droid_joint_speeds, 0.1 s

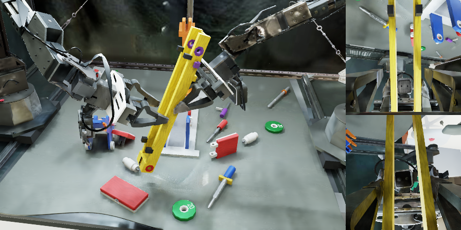R joints 15 -5 29 26 16 148, -150 -12 213, -34 71 -62, -91 -42 1, 48. L joints -41 10 16 62 57 82, -168 18 198, 34 -73 -60, 91 42 0, 62. Camera -745 -87 587, 82 11 -56, 13 -99 0

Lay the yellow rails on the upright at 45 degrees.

[0.00, 0.00, 0.00, 0.00, 0.00, 0.00, 0.95, 0.05, 0.07, -0.01, 0.04, -0.06, -0.03, 0.05]
